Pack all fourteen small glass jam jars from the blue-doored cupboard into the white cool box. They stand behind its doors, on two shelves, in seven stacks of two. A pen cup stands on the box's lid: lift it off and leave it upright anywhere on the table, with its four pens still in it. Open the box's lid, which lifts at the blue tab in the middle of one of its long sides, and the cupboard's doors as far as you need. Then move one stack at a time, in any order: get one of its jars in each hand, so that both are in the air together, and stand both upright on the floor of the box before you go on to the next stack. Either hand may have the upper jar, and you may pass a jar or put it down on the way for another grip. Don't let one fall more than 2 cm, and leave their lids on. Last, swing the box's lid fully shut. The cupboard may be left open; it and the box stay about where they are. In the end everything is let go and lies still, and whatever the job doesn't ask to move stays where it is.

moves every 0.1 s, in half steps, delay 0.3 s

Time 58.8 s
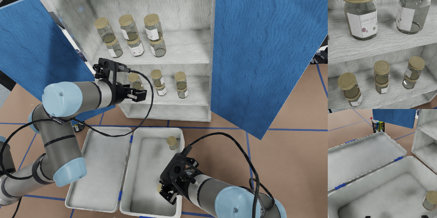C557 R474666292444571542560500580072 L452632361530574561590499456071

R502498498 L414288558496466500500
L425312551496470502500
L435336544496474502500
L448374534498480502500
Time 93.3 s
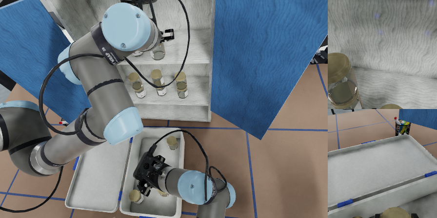C557 R446682298434568532544500590047 L475602382501568574600500499048

L446596416500512500490
L438624419500514500490
L441658424498520500490
L443684426500526500490
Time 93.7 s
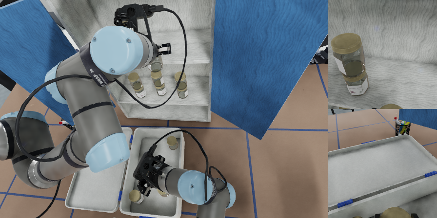C557 R446682298434568532544500590047 L472605370502568574600500497048

L450704431500532500490
L456718437500534500490
L463724440500538500490
L467730443500538500490
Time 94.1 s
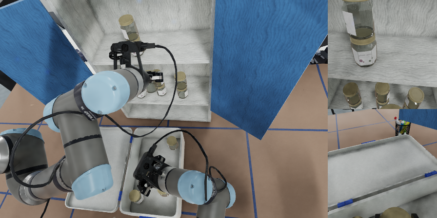C557 R446682298434568532544500590047 L465622361508568573599500490048

L472724447500538500490
L472720451500536500490
L477692456500532500490
L480668462500528500490
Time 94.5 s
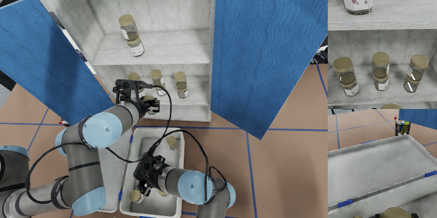C557 R446682298434568532544500590047 L461649354519568571597500475048

L485628472500522500490
L487596477500516500490
L492562485500512500490
L495538489498508500490
